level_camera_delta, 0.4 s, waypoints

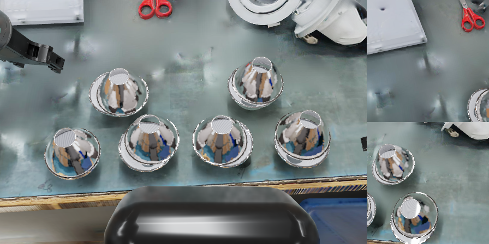R 278 562 277, -11 95 30, 98 6 16, 53. L -223 551 404, 9 93 35, 98 -3 -19, 54. Camera 731, -1 88 48, 100 1 0

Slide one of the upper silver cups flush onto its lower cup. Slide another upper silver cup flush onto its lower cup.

R414522540465511489499 L606533494466491508499
